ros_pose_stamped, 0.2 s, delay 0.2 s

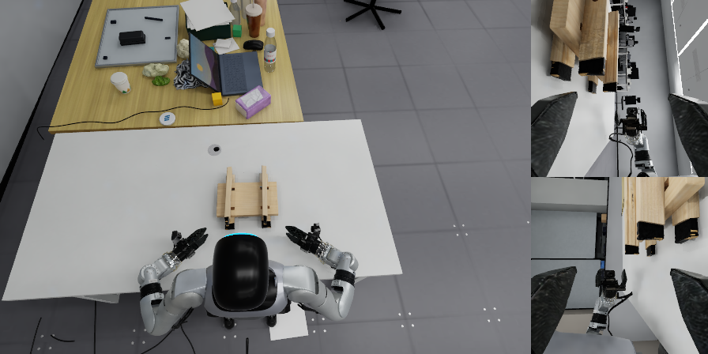R 194 -140 104, 56 82 -10, -2 -11 -99, 70. L 197 151 106, 67 -74 -7, 0 -9 100, 69. Camera -103 -40 1097, 46 -2 -89, -4 -100 1
right_pose: {position: {x: 0.1939, y: -0.1401, z: 0.1040}, orientation: {x: -0.714, y: 0.205, z: -0.213, w: 0.635}}
right_gripper: {position: 0.0696}
left_pose: {position: {x: 0.1968, y: 0.1508, z: 0.1062}, orientation: {x: 0.691, y: 0.241, z: 0.265, w: 0.628}}
left_gripper: {position: 0.0691}

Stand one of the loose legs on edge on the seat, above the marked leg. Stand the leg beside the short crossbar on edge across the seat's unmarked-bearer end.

finished: true
